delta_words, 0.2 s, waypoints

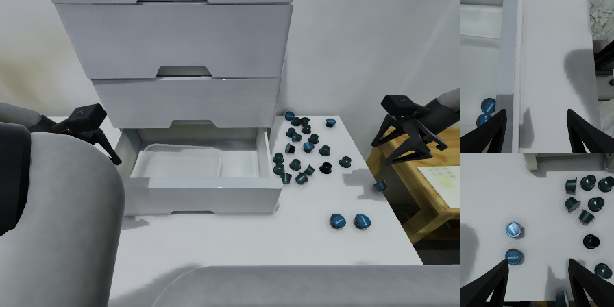R 342 362 358, -51 86 -1, -1 1 100, 55. L -227 333 274, 62 78 0, 1 -1 -100, 56. Base. Camera 589, 0 72 70, 100 0 0

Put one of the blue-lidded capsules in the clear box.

R right 0 tipaway 0 close 1 L right 0 close 1 B510500500
